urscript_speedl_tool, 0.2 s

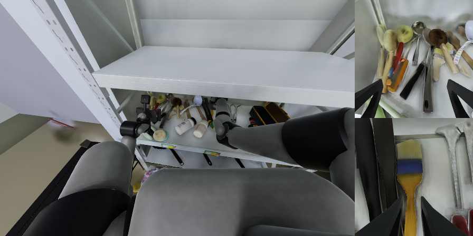R 297 525 634, 13 78 61, 98 0 -21, 25. L -149 405 457, 13 41 90, 99 -1 -14, 89. Base. Camera 563, 0 72 70, 100 0 0

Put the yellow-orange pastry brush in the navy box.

speedl(in_tool([-0.005, -0.005, 0.014, 0.00, 0.02, 0.00]), a=5) # right
rq_move(186) # right
speedl(in_tool([0.000, 0.000, 0.000, 0.00, 0.00, 0.00]), a=5) # left
rq_move(2) # left
set_base([0.000, 0.000, 0.00])
